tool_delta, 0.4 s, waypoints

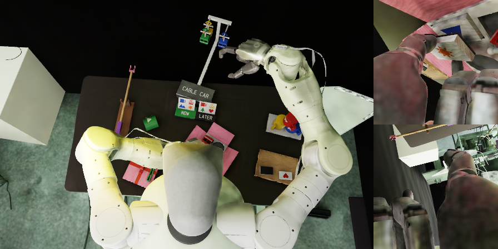R 143 897 559, -59 81 -1, 38 28 -88, 66, tips -40 -58 204, -37 -134 203, -15 -76 100, 4 -80 92, 22 -87 79. L 85 1262 287, 41 87 -29, 55 2 83, 33, tips -35 84 195, -34 126 195, -12 79 98, 5 80 91, 25 86 80. Camera 1310, -1 94 34, 100 1 0

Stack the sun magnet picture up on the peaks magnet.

R500500500500500500503t500500500i500500500 L503500502500500500467t500500500
